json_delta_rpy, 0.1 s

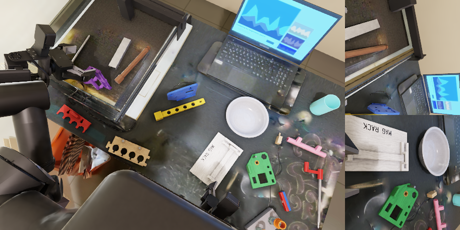R 207 -160 92, 70 -12 -71, -16 -99 0, 52. L 354 443 265, 75 -30 -60, -36 -93 1, 107. Camera 166 16 899, 24 13 -96, 49 -87 0

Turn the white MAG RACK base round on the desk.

{"right": {"position": {"x": -3.7, "y": 10.0, "z": -6.3}, "grip": 0.48}}
